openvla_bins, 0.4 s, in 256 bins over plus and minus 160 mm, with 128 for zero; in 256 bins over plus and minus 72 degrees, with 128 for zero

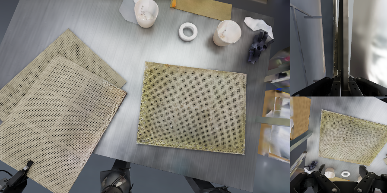R 427 182 261, -6 -39 92, -100 9 -3, 88. L -594 348 603, 49 -87 12, 4 -11 -99, 9. Camera 686, 4 -11 -99

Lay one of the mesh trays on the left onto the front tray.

128 128 128 128 128 128 255 127 129 110 129 129 128 0
